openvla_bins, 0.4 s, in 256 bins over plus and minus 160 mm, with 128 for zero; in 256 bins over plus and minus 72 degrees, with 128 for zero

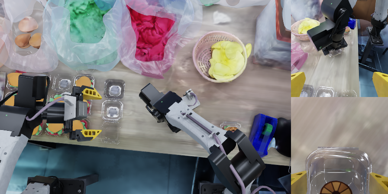R 112 61 936, 29 8 95, 52 82 -23, 73. L -136 48 706, 93 6 37, 5 96 -27, 90. Camera 953, 0 -25 -97

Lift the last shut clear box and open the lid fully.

128 128 128 128 128 128 197 128 128 127 128 128 128 245
